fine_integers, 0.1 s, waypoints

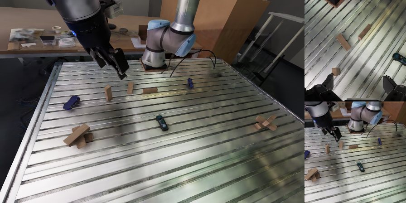R 340 -266 189, -19 25 -95, 80 60 0, 88. Camera 688 -270 415, -64 29 -72, 29 95 12
34047,-26635,18901,-12663,-25462,-2059,8760

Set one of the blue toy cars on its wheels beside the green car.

31916,-32537,15943,-16224,-22378,-3531,8760
